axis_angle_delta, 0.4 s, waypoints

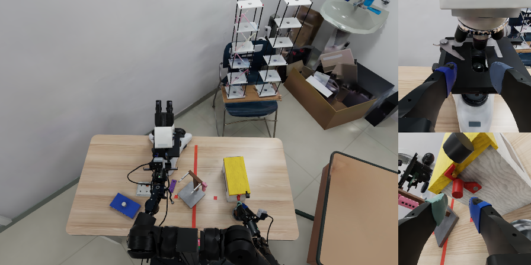R 226 -227 133, 93 31 -18, 9 -69 -72, 25. L 436 176 227, 99 5 -9, 5 -100 -1, 37. Camera -104 -26 1325, 52 1 -85, 3 -100 1

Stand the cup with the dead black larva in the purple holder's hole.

right rotation: 0.82 0.56 -0.15 0.1; gripper: 2.6
left position: -0.1 -1.0 0.0; rotation: -0.25 0.01 -0.97 2.0; gripper: 3.6
